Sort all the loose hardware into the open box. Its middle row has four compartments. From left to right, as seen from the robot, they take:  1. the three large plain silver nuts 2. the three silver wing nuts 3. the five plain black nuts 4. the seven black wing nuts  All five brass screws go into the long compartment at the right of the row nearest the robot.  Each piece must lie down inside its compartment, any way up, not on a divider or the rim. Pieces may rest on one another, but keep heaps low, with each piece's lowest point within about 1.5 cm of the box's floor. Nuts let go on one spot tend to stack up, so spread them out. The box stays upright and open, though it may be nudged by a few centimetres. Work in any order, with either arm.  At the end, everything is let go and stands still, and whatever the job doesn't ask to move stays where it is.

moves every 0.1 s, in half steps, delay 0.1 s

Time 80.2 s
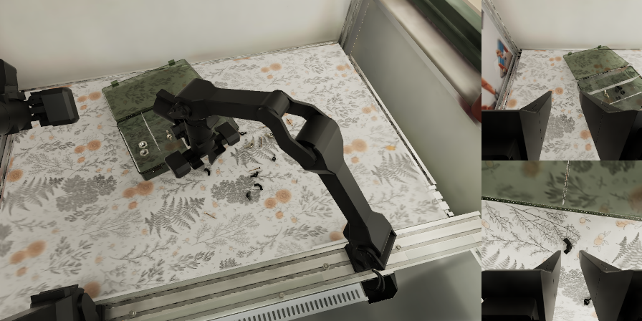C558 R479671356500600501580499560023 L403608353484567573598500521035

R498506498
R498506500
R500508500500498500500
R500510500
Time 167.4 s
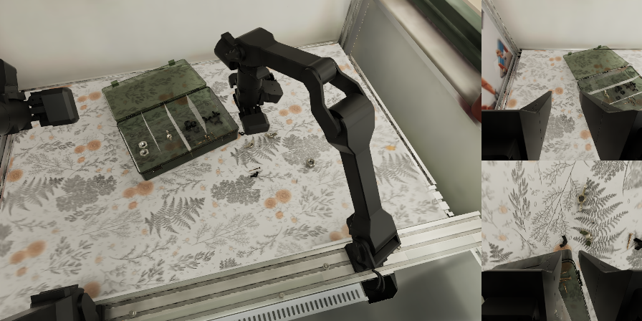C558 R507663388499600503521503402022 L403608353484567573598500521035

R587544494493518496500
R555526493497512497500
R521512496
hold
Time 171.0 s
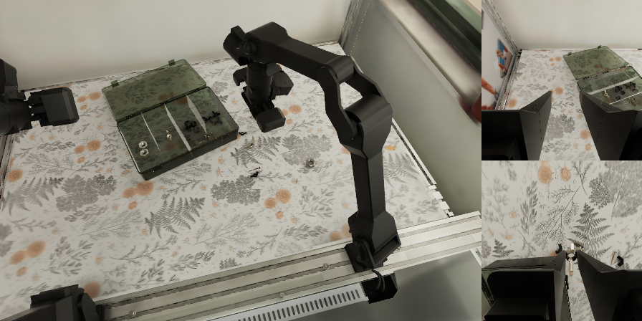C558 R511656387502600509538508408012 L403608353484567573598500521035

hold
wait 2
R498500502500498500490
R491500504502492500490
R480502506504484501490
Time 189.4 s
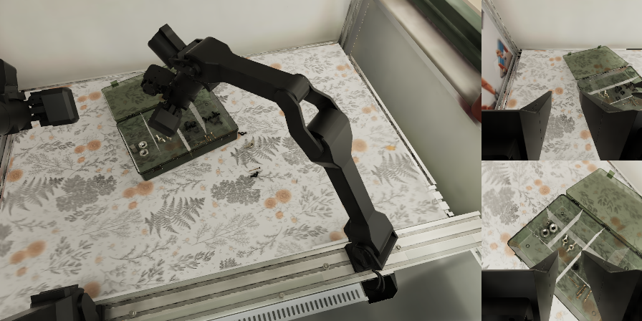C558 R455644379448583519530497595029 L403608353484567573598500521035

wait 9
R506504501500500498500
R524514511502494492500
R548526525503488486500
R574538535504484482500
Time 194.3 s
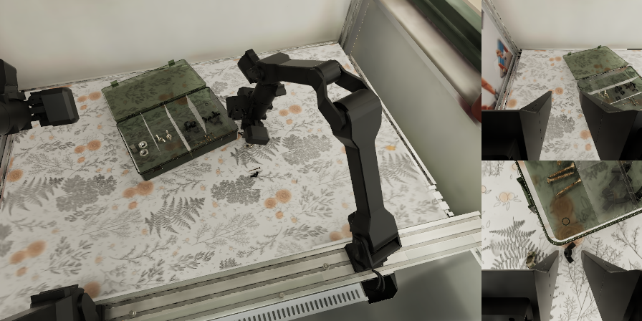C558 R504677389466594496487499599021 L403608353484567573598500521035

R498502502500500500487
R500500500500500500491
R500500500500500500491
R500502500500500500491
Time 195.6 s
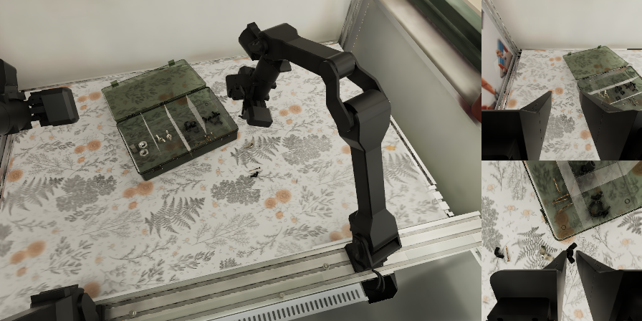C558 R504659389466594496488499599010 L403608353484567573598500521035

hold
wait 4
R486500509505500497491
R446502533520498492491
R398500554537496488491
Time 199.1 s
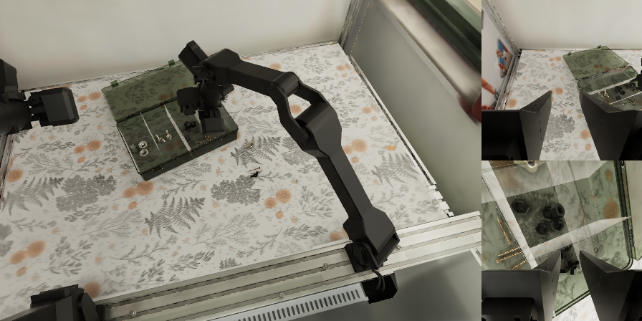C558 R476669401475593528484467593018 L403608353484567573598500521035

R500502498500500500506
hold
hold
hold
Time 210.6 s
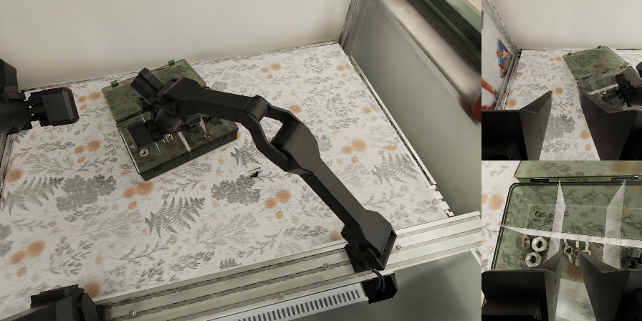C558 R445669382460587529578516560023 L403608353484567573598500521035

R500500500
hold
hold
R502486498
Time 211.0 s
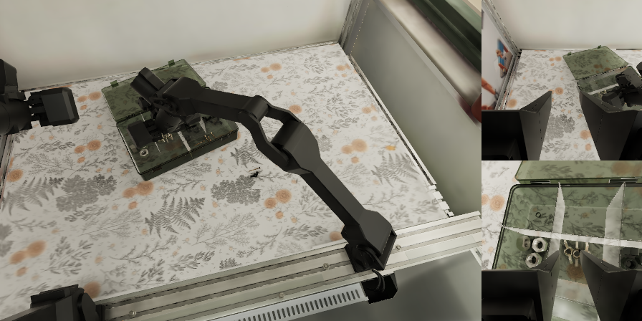C558 R445669382459586530578516560026 L403608353484567573598500521035

R504474499
R513454499
R523446499
R542452487494510501500
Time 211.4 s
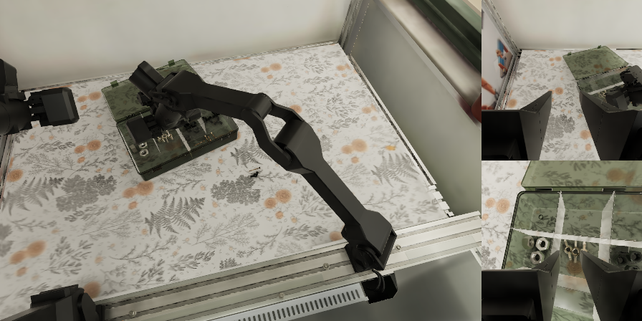C558 R446663382460586530578516560026 L403608353484567573598500521035

R556456477490520500500
R561462472486526497495
R561458474488526499495
R538476484494516499500
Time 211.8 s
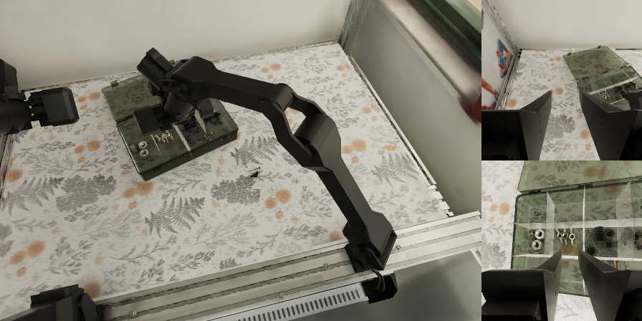C558 R456653378464589529585519548020 L403608353484567573598500521035

R513492495
hold
hold
hold
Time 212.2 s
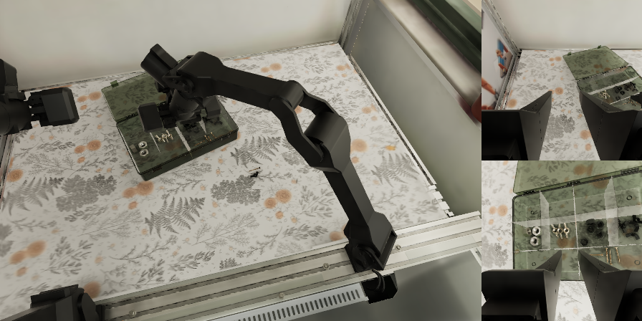C558 R459651377466589530588519543021 L403608353484567573598500521035

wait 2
R504504499498502500500
R513506497494508501500
R528514494485518501500
R541520492481530502500
R554526487475538501500
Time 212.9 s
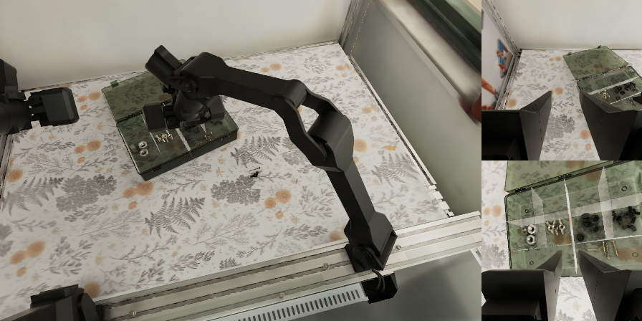C558 R463653376468591527591521535021 L403608353484567573598500521035

R563530481471544500500
R572532479471550500500
R580532472470554498500
R582534469468558497500
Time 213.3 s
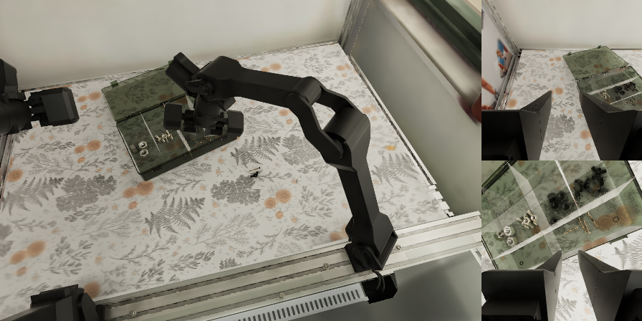C558 R476658372477595520597524499021 L403608353484567573598500521035

R584534463468560497500
R585534459472562496500
R583534457473560494500
R577532457475556493500
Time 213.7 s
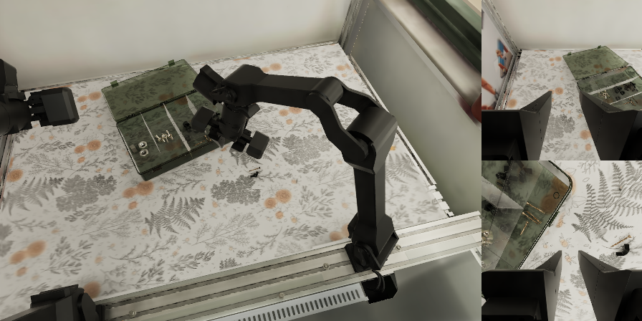C558 R493664364486599508588516455021 L403608353484567573598500521035

R570526458477552493500
R561522462481546494500
R550518466485538493500
R537514473489528496500
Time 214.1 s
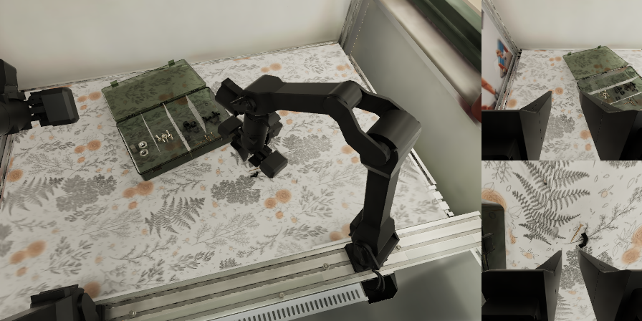C558 R506669357493600498567503426021 L403608353484567573598500521035

R520506484495516497500
R508502493498506500500
hold
hold
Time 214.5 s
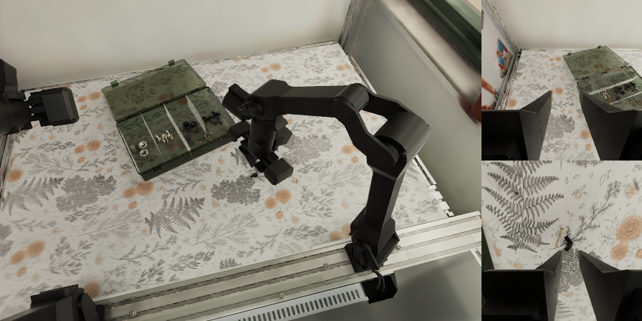C558 R510670354495600495559499420021 L403608353484567573598500521035

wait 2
R500512500
R498522500
R498528500
R498528500
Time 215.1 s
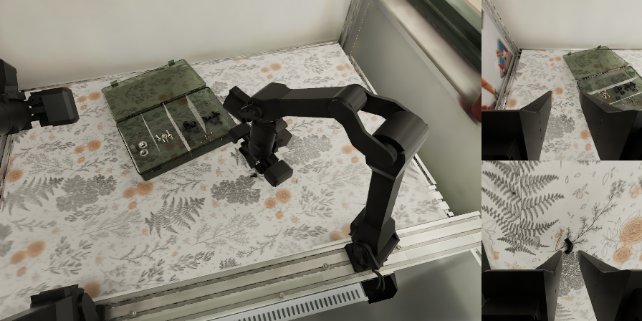C558 R510672354494600495559500420021 L403608353484567573598500521035

R500522500
R500514502
R500510500
R500510498
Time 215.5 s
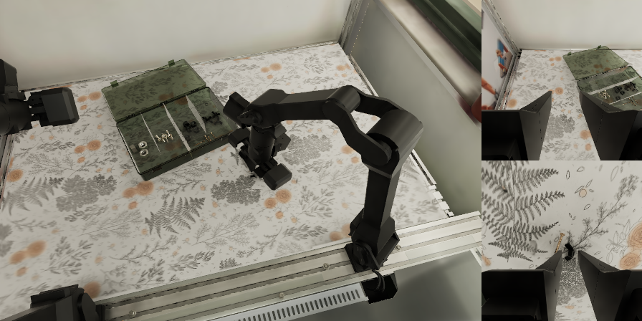C558 R510676354494600495559500420021 L403608353484567573598500521035

R500506500
hold
R500502500500500500480
R500500500500500500480
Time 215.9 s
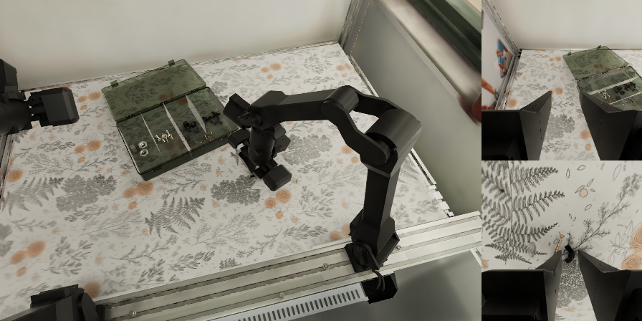C558 R510677354494600495559500420016 L403608353484567573598500521035

R500502500498500500490
R500500500500500500491
R500500500500500500491
R502480500
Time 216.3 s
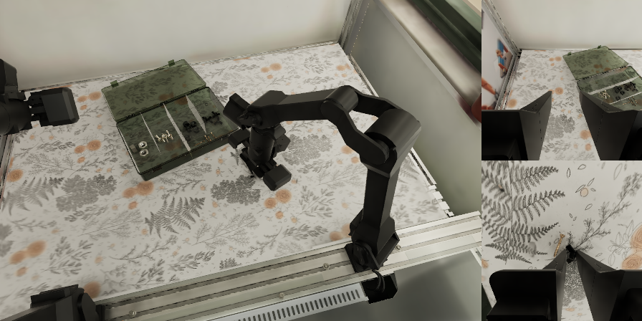C558 R510677354494600495559500420011 L403608353484567573598500521035

R500456500
R492446510504490501491
R485452521506482499491
R482452527508476500491
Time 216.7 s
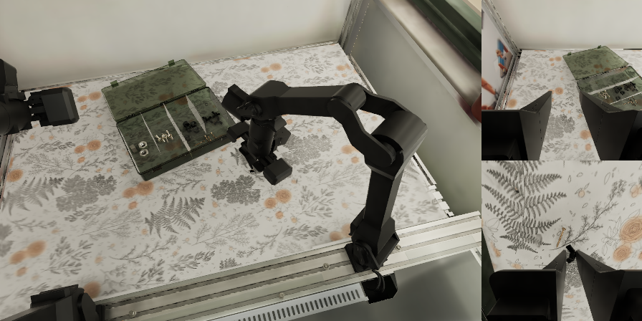C558 R509670355494600496562500422011 L403608353484567573598500521035

R482452527508476500491
R490472516504486499491
R497492505
hold
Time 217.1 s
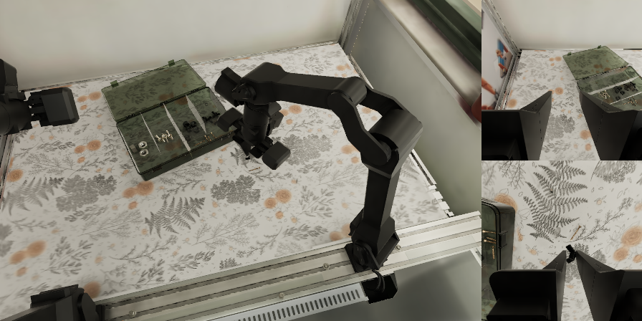C558 R506663359495600499572503431011 L403608353484567573598500521035

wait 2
R499498504502498500491
R492496510504492501491
R486494519503484503491
R477494530505476503491
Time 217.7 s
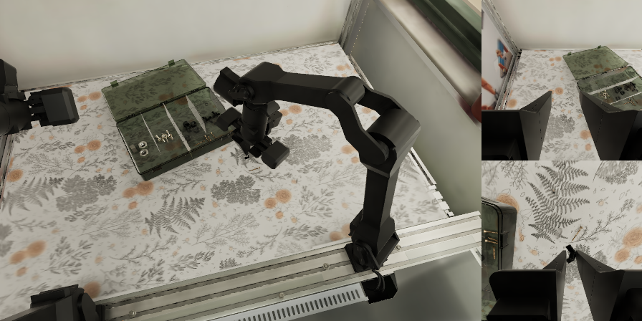C558 R505662360495600500574504433011 L403608353484567573598500521035

R472492537510470502491
R466490544512462503491
R461488549514458503491
R460490555514454503491
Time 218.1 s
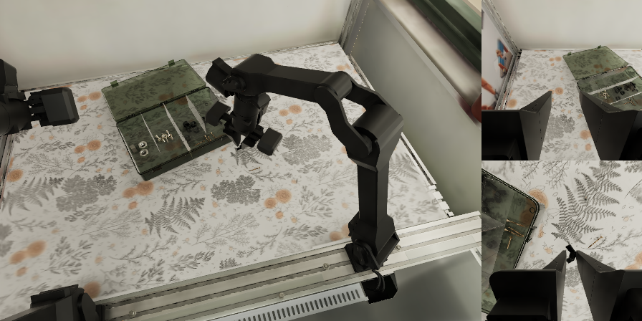C558 R499661367492600504587509452011 L403608353484567573598500521035

R459488559516452501491
R459492559518448500491
R458492561520448500491
R461494559519448498491
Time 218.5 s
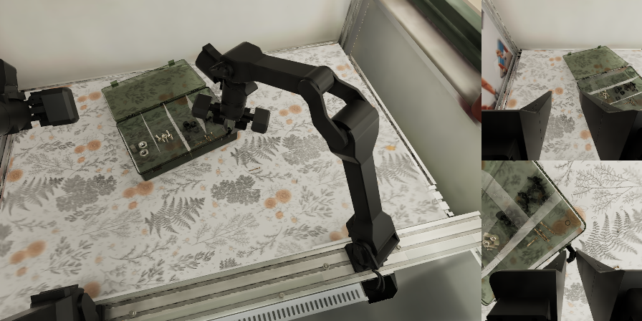C558 R491660379488599511598514485011 L403608353484567573598500521035

R461494557519448498491
R465496556519450496491
R469498551519454496491
R471496547519458496491
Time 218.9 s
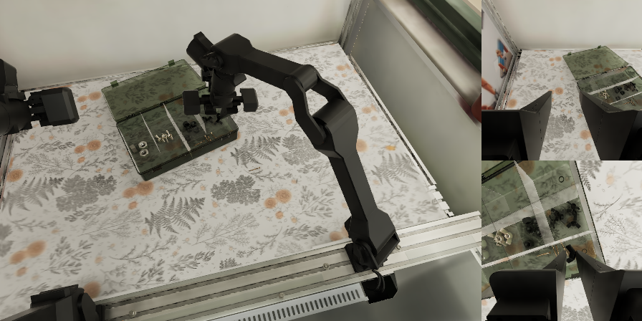C558 R484660390483597517597513522011 L403608353484567573598500521035

R477498540517462496491
R480498535515468497491
R484502527511474496491
R489500522509480496491
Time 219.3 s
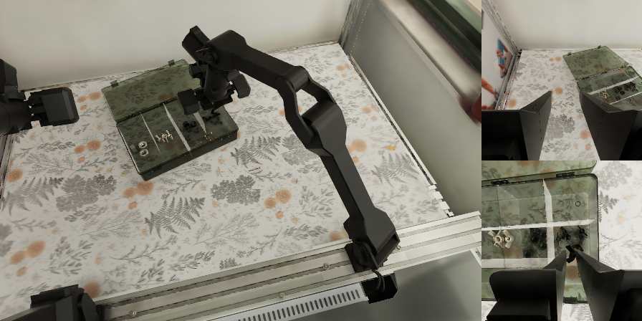C558 R480660397480595523588507547011 L403608353484567573598500521035

R494500511505488497491
R499500504
hold
hold
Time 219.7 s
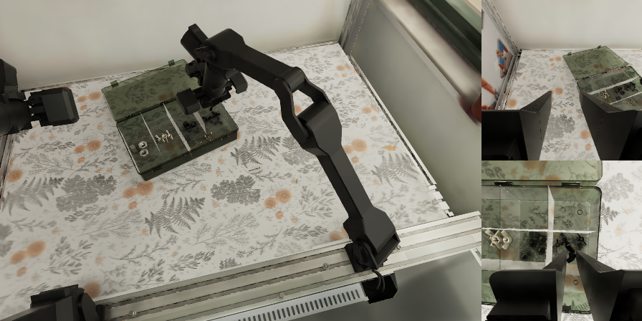C558 R479660400480595524585505553011 L403608353484567573598500521035

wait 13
R500510502
R502524502
R500528502
R499526504
R499526504
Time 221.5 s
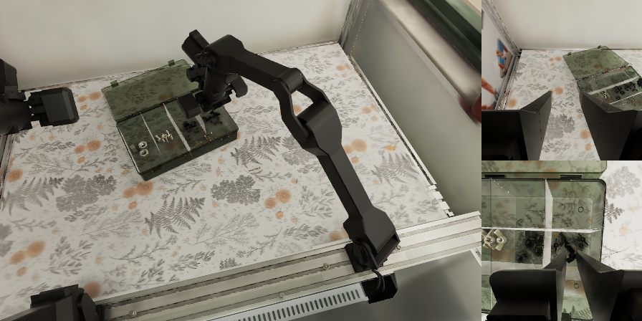C558 R479665400480595524585505553011 L403608353484567573598500521035

R500528502
R500524500
R498518502
R500512500
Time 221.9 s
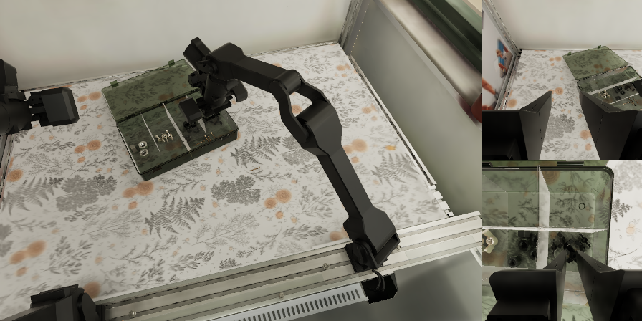C558 R480670400480595524585505553011 L403608353484567573598500521035

R502508502
R500504500500500500514
R500498500502500500509
R500500500500500500508
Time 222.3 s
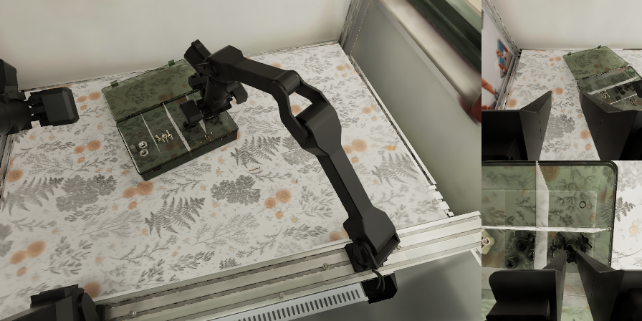C558 R480671400480595524585505553018 L403608353484567573598500521035

R500498502500500500494
R500498502500500502505
hold
hold
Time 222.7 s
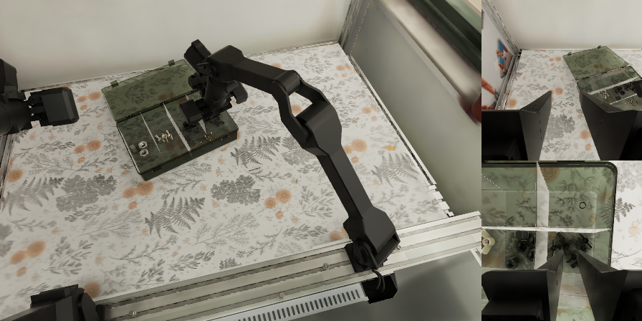C558 R480671400480595524585505553018 L403608353484567573598500521035

hold
hold
R500484500
R502468498
R503450497
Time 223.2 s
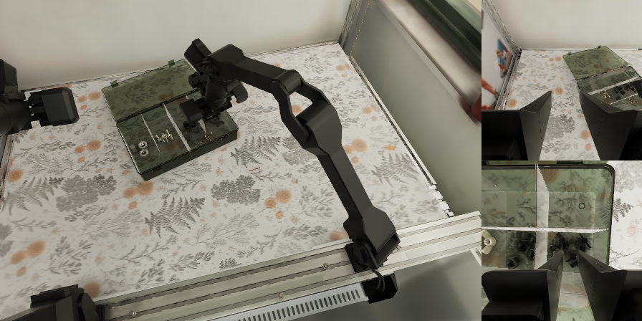C558 R480669400480595524585505553018 L403608353484567573598500521035

R505442495
R520444476501488496500
R534454456500478492500
R540460447500472492500
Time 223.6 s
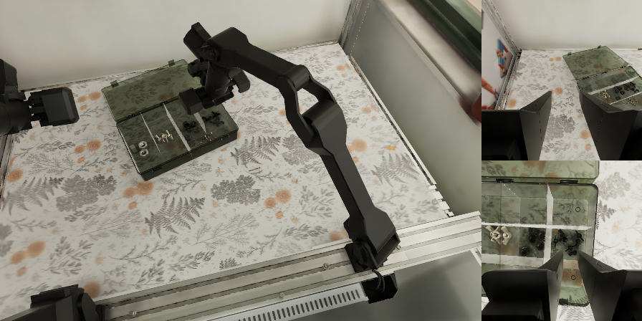C558 R482658397480595523582504556018 L403608353484567573598500521035

R540462445498472491500
R524474466499484496500
R506492489500494498500
hold
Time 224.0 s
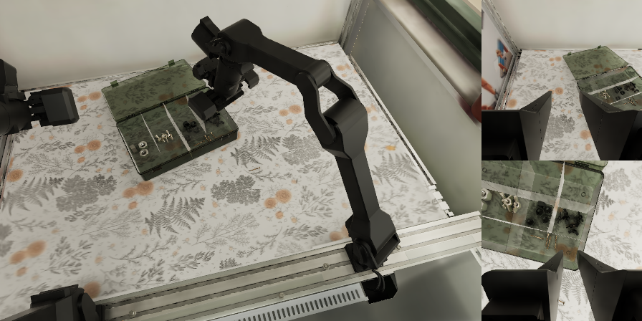C558 R488651389480596519573501569018 L403608353484567573598500521035

hold
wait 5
R501502496500498498500
R506508489501490496500
R513518478500478492500
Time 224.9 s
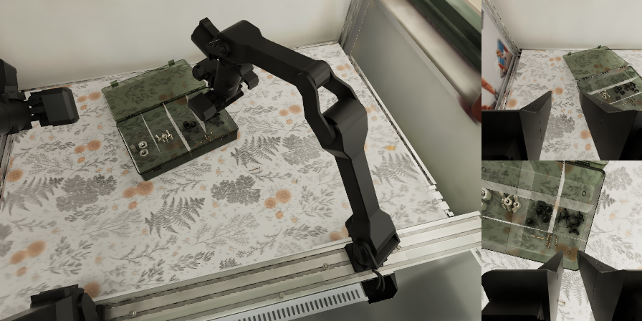C558 R488652389481596519572501569018 L403608353484567573598500521035

R521522468501466488500
R527530459499458484500
R533536450500452482500
R539536445500448482500
